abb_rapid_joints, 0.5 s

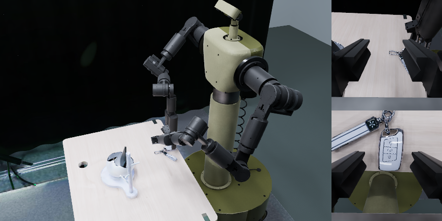R joints -40 105 24 -70 41 102 69, 295 -19 45, 0 0 -100, 3 -100 0, 58. L joints -112 -83 110 -115 -63 95 39, 401 118 223, 2 -82 -58, -100 -4 1, 43. Camera 787 1239 1186, -28 -78 -56, -94 34 0
T_ROB_R: MoveAbsJ [-39.7,104.5,23.6,-70.3,41.1,102.4,69.1], vmax, fine, tool0;
T_ROB_R: g_MoveTo 58.3;
T_ROB_L: MoveAbsJ [-111.7,-83.1,109.9,-115.4,-63.2,94.5,38.8], vmax, fine, tool0;
T_ROB_L: g_MoveTo 42.9;

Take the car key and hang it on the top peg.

T_ROB_R: MoveAbsJ [-41.3,103.7,22.8,-69.9,40.1,100.4,69.7], vmax, fine, tool0;
T_ROB_R: g_MoveTo 60.8;
T_ROB_L: g_MoveTo 40.4;
